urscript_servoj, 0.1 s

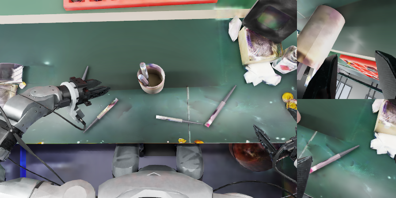R joints 28 -39 -70 -48 35 67 67, 164 -276 192, 74 32 -59, 40 -92 0, 82. L joints -59 92 -71 -11 86 -31 26, 267 147 96, 31 -66 -69, 57 71 -42, 36. Camera 156 -9 701, 12 4 -99, -1 -100 -4
servoj([0.4935, -0.6837, -1.2254, -0.8341, 0.6078, 1.1758, 1.1723]) # right
rq_move(0) # right
servoj([-1.0251, 1.6008, -1.2319, -0.1965, 1.5031, -0.5414, 0.4497]) # left
rq_move(145) # left

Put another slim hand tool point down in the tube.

servoj([-1.1047, 1.5968, -1.2366, -0.1480, 1.4647, -0.7760, 0.3445]) # left
rq_move(143) # left
